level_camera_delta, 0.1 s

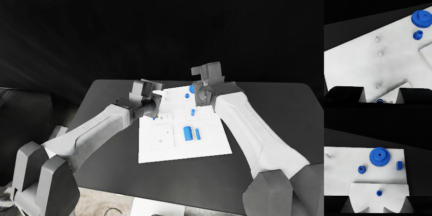R 114 518 358, -6 75 66, 100 0 9, 24. L -95 553 339, 27 76 59, 91 0 -41, 11. Camera 598, -10 83 55, 99 12 0

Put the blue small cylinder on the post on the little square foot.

R503521515501498500501 L504481516511499495489
